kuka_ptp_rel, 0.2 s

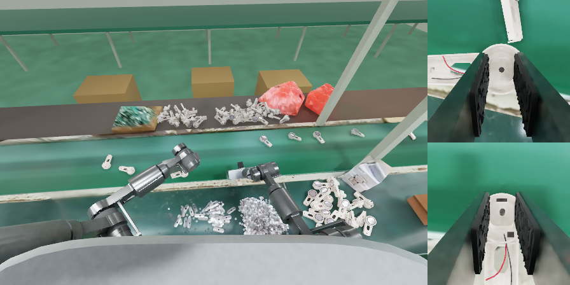R joints 129 -99 -102 -40 -4 45 8, 633 -137 44, 56 9 -82, 15 -99 0, 18. L joints -117 -106 135 -56 10 78 -68, 610 162 101, 32 10 -94, 32 -95 1, 18. Torso joints 300. Base. Camera 60 1 942, 66 0 -75, -1 -100 0

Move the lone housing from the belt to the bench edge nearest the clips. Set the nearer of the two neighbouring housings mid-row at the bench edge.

R: GRIP(12.2)
L: GRIP(12.7)
